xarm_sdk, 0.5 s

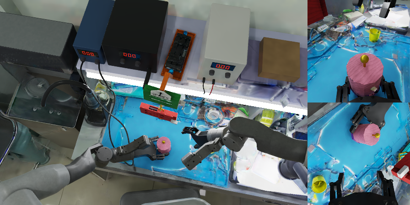R 349 -115 198, 21 40 -89, 69 58 42, 68. L 350 -19 88, 14 -93 -33, -98 -18 8, 57. Camera 127 42 1163, 37 -3 -93, -8 -100 0
right.set_servo_cartesian([348.8, -115.5, 197.6, 154.5, -8.8, 134.1])
right.set_gripper_position(797)
left.set_servo_cartesian([349.8, -19.3, 88.4, 166.3, -70.2, -66.8])
left.set_gripper_position(670)

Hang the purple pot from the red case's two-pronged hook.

right.set_servo_cartesian([351.5, -120.1, 198.3, 154.0, -9.0, 134.1])
right.set_gripper_position(806)
left.set_servo_cartesian([418.0, -67.3, 109.1, 118.4, -68.0, 1.2])
left.set_gripper_position(551)
